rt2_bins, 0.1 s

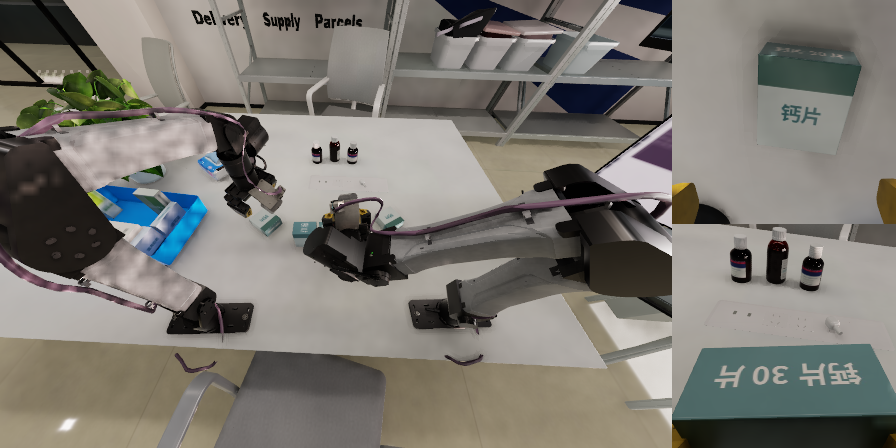R 224 -41 150, 97 0 -25, 3 -99 13, 64. L 296 217 125, 15 4 -99, -85 51 -11, 80. Camera -89 -3 547, 58 -2 -82, -2 -100 1

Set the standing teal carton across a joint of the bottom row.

0 128 128 128 129 128 128 113 127 129 123 130 130 127 38
